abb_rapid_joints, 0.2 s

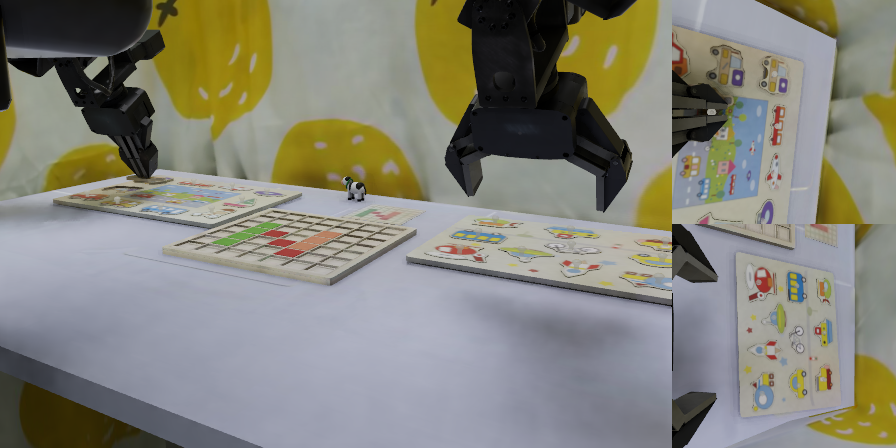R joints 39 -27 -22 -145 -64 70 -33, 251 -306 87, 50 0 -87, 0 -100 0, 106. L joints 15 34 6 -123 78 61 52, 354 309 54, 49 8 -87, 16 -99 0, 7. Camera -329 -446 218, 83 50 -25, 52 -85 0
T_ROB_R: MoveAbsJ [39.2,-26.8,-22.2,-144.7,-64.3,70.3,-32.8], vmax, fine, tool0;
T_ROB_R: g_MoveTo 106.0;
T_ROB_L: MoveAbsJ [15.5,34.0,5.7,-122.8,77.6,61.1,52.5], vmax, fine, tool0;
T_ROB_L: g_MoveTo 6.8;

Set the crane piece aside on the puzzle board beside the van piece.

T_ROB_R: g_MoveTo 106.5;
T_ROB_L: MoveAbsJ [16.2,34.4,4.2,-122.6,74.5,59.7,49.6], vmax, fine, tool0;
T_ROB_L: g_MoveTo 0.0;
